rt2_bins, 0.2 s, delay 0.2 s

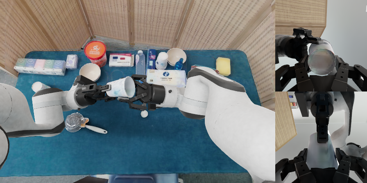R 456 96 321, -10 95 31, -99 -10 0, 61. L 451 129 313, 11 -86 50, -6 50 87, 55. Camera 249 16 858, 36 4 -93, 13 -99 1

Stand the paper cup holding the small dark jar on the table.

0 128 128 129 128 128 128 73 126 145 118 131 128 127 90
